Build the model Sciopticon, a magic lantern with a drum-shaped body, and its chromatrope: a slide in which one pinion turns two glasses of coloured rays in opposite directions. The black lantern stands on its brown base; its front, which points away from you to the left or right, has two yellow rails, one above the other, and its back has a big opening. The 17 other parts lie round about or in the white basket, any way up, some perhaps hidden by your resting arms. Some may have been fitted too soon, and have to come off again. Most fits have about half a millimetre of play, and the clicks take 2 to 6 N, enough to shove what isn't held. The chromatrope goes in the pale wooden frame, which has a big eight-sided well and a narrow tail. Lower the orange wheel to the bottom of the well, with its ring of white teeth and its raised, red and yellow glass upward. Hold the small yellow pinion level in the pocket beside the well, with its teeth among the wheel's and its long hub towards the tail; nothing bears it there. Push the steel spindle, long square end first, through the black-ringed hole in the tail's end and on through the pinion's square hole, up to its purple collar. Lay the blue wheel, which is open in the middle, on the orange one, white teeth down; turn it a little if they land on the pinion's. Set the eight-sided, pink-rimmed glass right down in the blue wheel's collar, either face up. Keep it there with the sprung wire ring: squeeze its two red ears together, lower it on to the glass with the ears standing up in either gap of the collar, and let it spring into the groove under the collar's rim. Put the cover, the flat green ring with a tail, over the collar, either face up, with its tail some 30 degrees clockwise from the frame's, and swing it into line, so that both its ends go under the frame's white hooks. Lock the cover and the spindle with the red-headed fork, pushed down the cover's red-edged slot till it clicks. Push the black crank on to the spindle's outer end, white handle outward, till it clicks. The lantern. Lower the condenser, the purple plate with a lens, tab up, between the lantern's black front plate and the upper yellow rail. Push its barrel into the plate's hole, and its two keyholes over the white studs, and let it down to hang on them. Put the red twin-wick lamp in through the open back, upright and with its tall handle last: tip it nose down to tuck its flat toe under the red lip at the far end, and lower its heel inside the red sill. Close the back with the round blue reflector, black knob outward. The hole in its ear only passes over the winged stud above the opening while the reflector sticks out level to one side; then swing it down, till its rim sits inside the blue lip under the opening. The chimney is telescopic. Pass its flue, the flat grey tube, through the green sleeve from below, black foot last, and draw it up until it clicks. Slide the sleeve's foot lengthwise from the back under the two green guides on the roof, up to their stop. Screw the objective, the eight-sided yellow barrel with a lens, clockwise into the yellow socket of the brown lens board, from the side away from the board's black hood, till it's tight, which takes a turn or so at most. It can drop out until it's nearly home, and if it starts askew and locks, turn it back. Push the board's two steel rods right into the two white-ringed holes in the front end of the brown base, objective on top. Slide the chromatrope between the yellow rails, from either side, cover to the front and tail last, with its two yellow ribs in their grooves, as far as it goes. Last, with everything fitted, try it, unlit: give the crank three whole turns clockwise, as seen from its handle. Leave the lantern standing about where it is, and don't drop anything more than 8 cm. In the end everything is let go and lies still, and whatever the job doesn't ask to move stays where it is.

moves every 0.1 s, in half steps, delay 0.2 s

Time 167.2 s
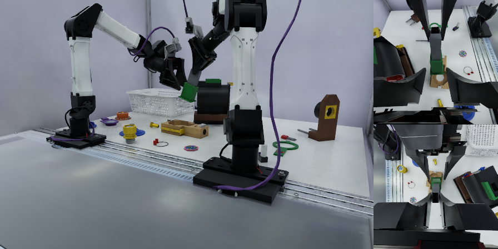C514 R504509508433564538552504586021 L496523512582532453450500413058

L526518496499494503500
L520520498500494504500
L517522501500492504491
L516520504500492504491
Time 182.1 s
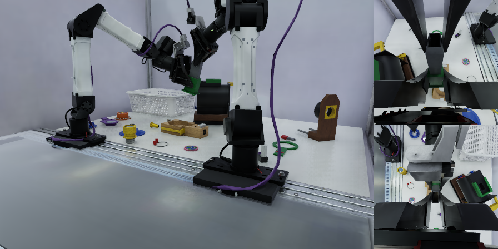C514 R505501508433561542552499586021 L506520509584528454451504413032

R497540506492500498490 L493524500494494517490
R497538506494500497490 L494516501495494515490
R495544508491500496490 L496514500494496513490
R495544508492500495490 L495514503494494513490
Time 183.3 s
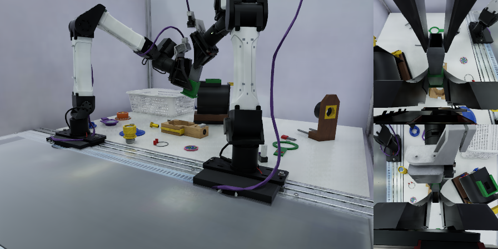C514 R505504507433562540552502585021 L505523508583532454451499413032

R498522508 L502494503
R501518509 L503492501
R501514506 L503488501
R501510506 L504486500
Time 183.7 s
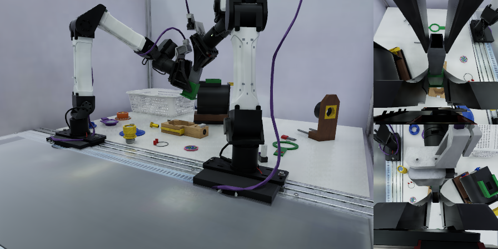C514 R505506508433563539552502585021 L505525508582535455453497412032

R502508503 L504484500499502494490
R501506502 L505482497499502494490
R501504502 L505482497499502494490
R501504502 L505482497499502494490
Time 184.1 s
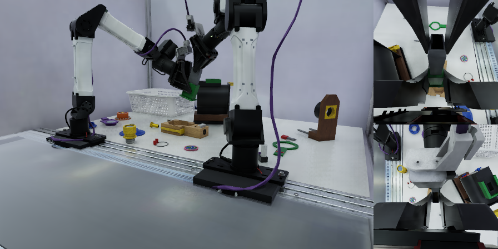C514 R505507508433563538551503586021 L505526509582537456454496411032

R501504502 L505482497499502494490
R501504502 L505482497499502494490
L505482497499502494490
L505482497500504493490
L504484500500504493490
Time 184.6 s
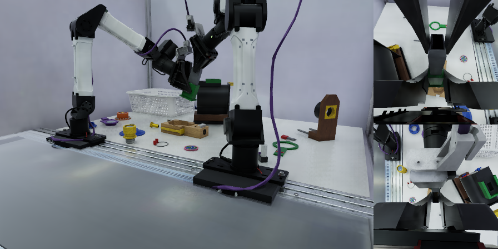C514 R505507508433563538552503586021 L504526509582537456455495411032

L504484500502504492490
L504484500502504492490
L504484500502504492490
L504484500502504492490
R496498493497500502490 L505490504505504492490
R491494485494498506490 L504496507508502493490
R486490476492496510490 L504502511512502493490
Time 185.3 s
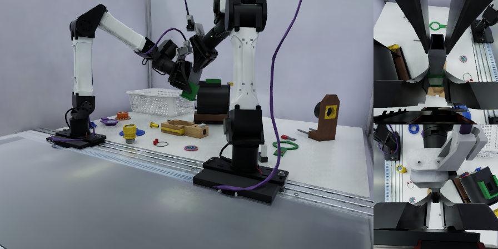C514 R505507508433563539552502586021 L504526509582537456455494411032

R482488469489494513490 L505508513515502494490
R482488469489494513490 L505508513515502494490
R482488469489496513490 L505508513515502494537
R483488471489496513490 L505508513513502495537
R482488469489496513490 L504508514513502495535
R481488467489494513490 L502512515514500496500
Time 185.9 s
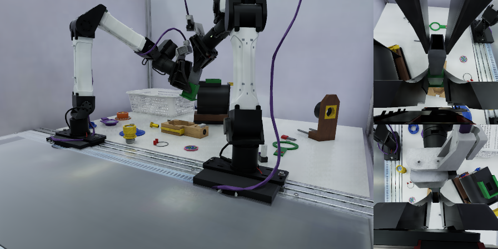C514 R505507508433563539552502586021 L505526509582536456455495411033

R481488467489494513490 L501512513512498497500
R481488467489494513490 L501514513509498499500
R482488469489494513490 L499514510505496501500
R482486473494494513490 L496524509503496505500
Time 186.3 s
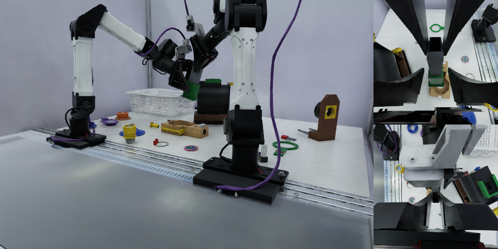C514 R505507508434564539552502585021 L505525509583534456453500412068

R486486480496494509490 L492528507501496506500
R489486486500496507490 L491530505500498504500
R490486487500496507490 L488532507499496505500
R490488487500496507490 L483534510499496505500
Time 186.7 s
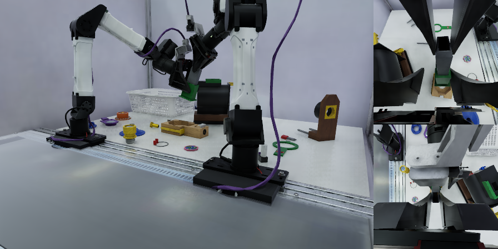C514 R504507506432563536552507585021 L506525510583534456453502412068

R491488489499496505490 L479536512499496505500
R494490490 L480536514501496506500
R497492490 L485534514501494506500
R498492492 L487534513502494508500
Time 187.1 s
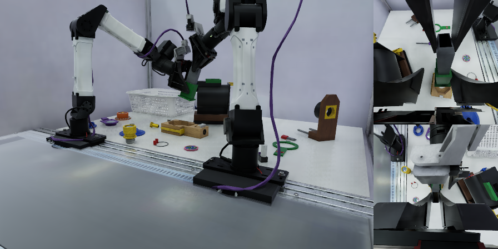C514 R503507506430562535550508586021 L505526510583533455452502412069

R498492492 L488534514502492508500
R499492494 L488534514502492508500
R499492494 L489534516503492510500
R500494496 L489534516503490510500
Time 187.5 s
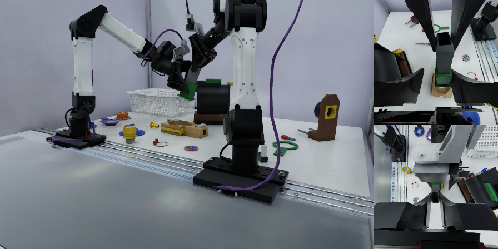C514 R503507506430562535550508586021 L504526509582532454450502413069

R501496497 L490530515502490508500
L492526514502492508500
L498514513503494505500
L502506511504496502500
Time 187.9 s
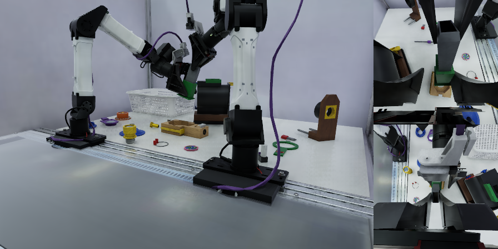C514 R502506505429561535549508587021 L503529510582534454451500413069

L502506511504496502500
L500502504504496502500
L497498499504496502500
L496496493504496502500
L494494490504496502500
L493494488504496502500
L493490483502496503500
L491488477
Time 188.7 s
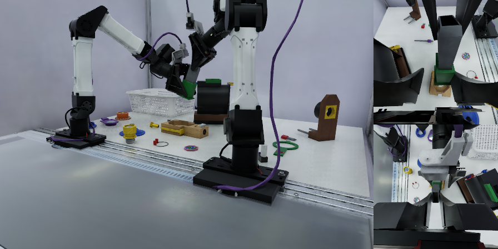C514 R502506505429561534549508587021 L502529510582534455452500412069

L493488476
L494488478
L495490480
R502502503 L495490480
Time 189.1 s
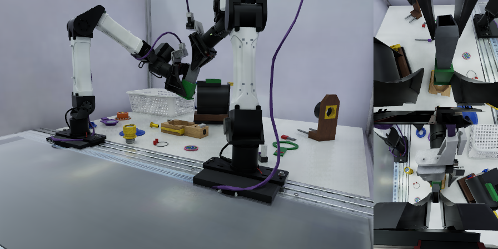C514 R502506505429561534549509586021 L502529509583536457454502411069

R502502503 L495488480
L495490480
L496490481
R502502503 L497490483
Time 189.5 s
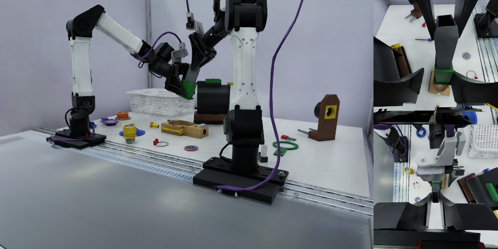C514 R502506505429561534549510586021 L502529509583536458454502411069

R503502505 L498490485
R501504506 L497492488
R501504506 L497494488
R502504508 L498494489
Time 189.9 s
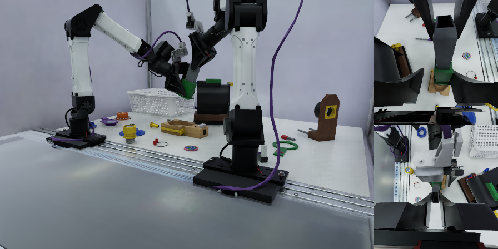C514 R502505504429561534549510586021 L501528509583537459455503411069

R502504508 L499494491
R502504508 L499494491
R502504508 L500494493
R502504508 L500494493
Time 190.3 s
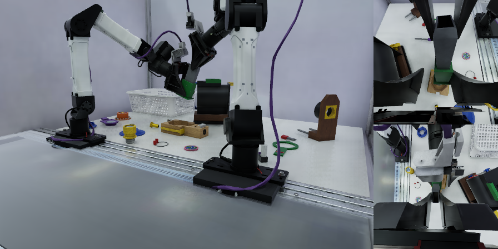C514 R502505504428561533549510586021 L501528508583537459455502411069

R502504508 L499494494
R502504508 L500494496
R502504508 L500494496
R502504508 L502494496
R502504508 L503494501
R502504508 L503494501
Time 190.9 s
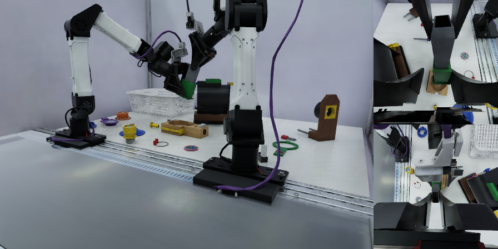C514 R502505504428561533549510586021 L501528507583537458454500411069

R501504506 L502496503
R502504503 L504496502
R501504502 L504496502
R500504500 L504496502
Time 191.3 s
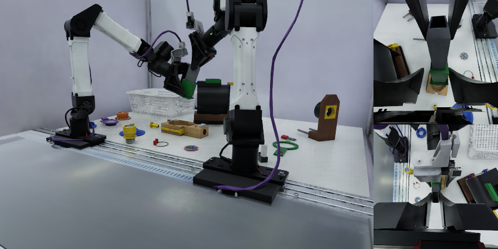C514 R502505504429561534549509586021 L501528507583537457454500411069

R500504500 L504496502
R500504500 L504496502
R500504500 L501494502
L499492498499500498500
L498490497
L497490495497502499500
L494490494496502500500
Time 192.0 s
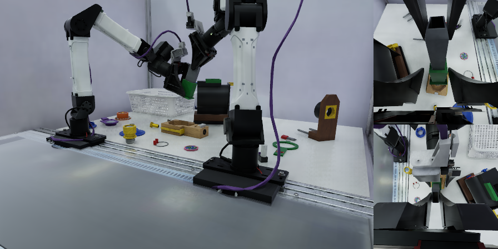C514 R503505505429561535550509586021 L501528507583537457454500411069

L494492494494502501500
L495494496495502503460
L496496498497502502460
L497494499498500501460
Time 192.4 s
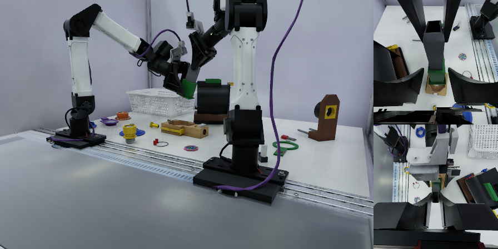C514 R503505505429561535550509586021 L500527506582536456453499412063

L499494503500500500468
L499494503500500500469
L499494503500500500469
L499494503
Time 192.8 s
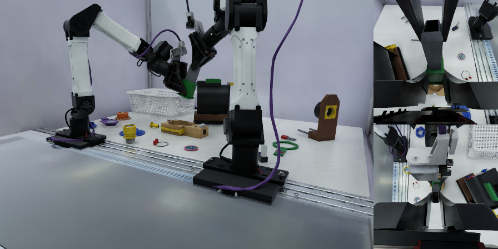C514 R503505505429561535550508586021 L500527506582536455453498412032

L499494503
L499494503
L500496504
L502496503
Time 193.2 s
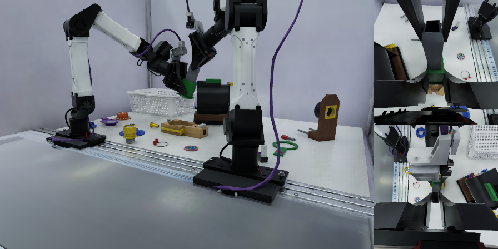C514 R502505505429561535549509587021 L500527506582536455453497412032

L502496503
L502496503
L502496503
L501496502
L501496502
L501496502
L501496502
L501496502
L501496502
L501496502
L501496502
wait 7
R500488500505500501490 L496512500497498506490
R499474505511500503490 L490526499495496512490
R497460506515498505490 L483542499492494518490
R495446508520498507490 L476556495492492526490
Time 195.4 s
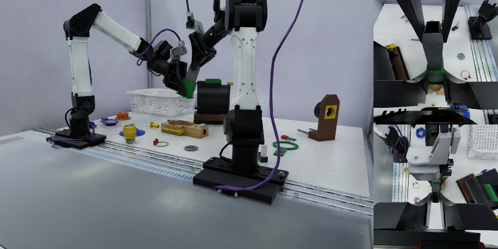C514 R502505505429561535549508587021 L500527506582536455453497412032

R493430509526496508490 L469570495489490532490
R492418510531494509490 L463584492487488538490
R491404512536494509490 L455596492485488546490
R491394512539492512490 L451606487485486549490
R494400513538494510490 L453604484482488548490
R496400516540494509490 L450608483481486551490
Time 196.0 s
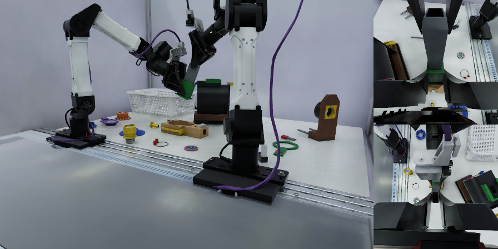C514 R502503505429560536549507587021 L499528507582538456454495411032

R493402516541494511490 L452606482483486550490
R490402515541492511490 L455604483484488547490
R488406512538492513490 L458602488489488544490
R488410507531492514490 L463600492492490542490
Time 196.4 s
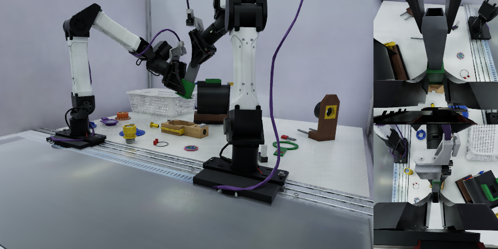C514 R502503505429560536549507587021 L499527507581537455454495412032

R489408509535492512490 L459602489489488544490
R489406513538492513490 L455604487486486548490
R493428511528494509490 L468584489489490537490
R495446508523496507490 L478566490491492528490
R497458506517496506490 L486552492494494522490
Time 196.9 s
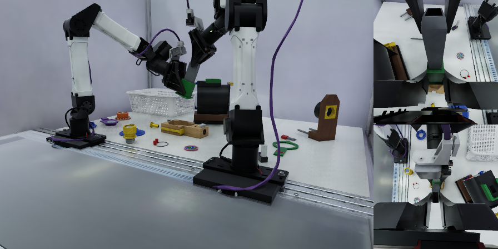C514 R502502505429560536549507587021 L499527506581537455453496412032

R497458506516496507490 L484552493494494522490
R498468504512498505490 L490542494496494516490
R498476501509498504490 L494532494496496514490
R500482500506498503490 L497524495499496510490
R499486498504498502490 L499520494500498507490
R501492497501500502490 L501514495500498504490
R502496496 L504508495501500502490
R501500495498500501490 L507504496502500499490
R503506494496500500490 L509498495
R503506494 L509496495502500496490
R503506494 L509498495
R503506494 L509498495
R503506494 L509498495
R503506494 L509498495
R501506495 L509498495
R501506495 L509498495
R501506495 L506498499
R500506496 L504500500
R498506497
R496504498 L496508498
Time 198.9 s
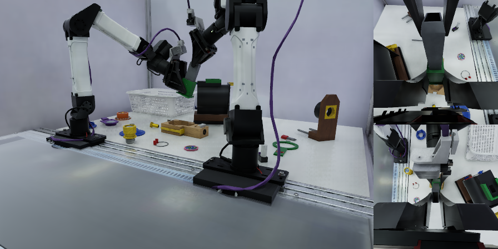C514 R503503505429560536549507587021 L500526506582535455453498412032

R496504498 L496510498
R496504498 L495510499
R496502498 L495510499
R499502498 L496510500
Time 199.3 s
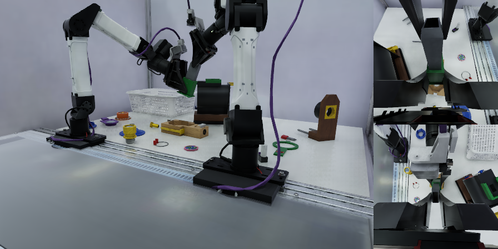C514 R503503505429561535549507587021 L500525506582535455453499412032

L496508500
L496508500
L496508500
L496508500
L496506500
L497506499
L497506499
L497506499
L497506499
L498504501
L498504501
R497480506508498502490 L492520498497498511490
R492460514519496505490 L485536495492496518490
R488440519527494507490 L479550492489494525490
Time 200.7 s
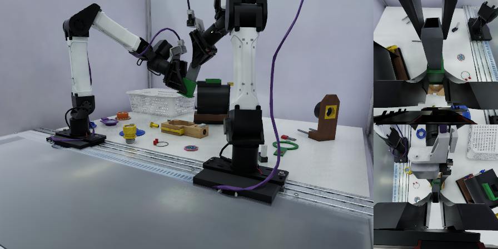C514 R503503505429561535549508587021 L500526506582535455453498412032

R485420523536492509490 L473564490486494531490
R483400526544490511490 L464576486484492540490
R481380530553488515490 L458590483481490546490
R477360532561486517490 L456594480477490548490
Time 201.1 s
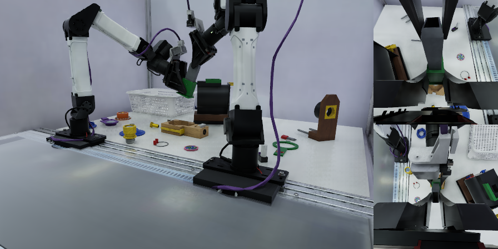C514 R503503505428561534549508587021 L499527506582537455453496412032

R478362534560486515490 L458590481478490545490
R478362534560486515490 L458588481478492545490
R475342536571484518490 L451602476476490554490
R475342536570484517490 L449604477476490554490
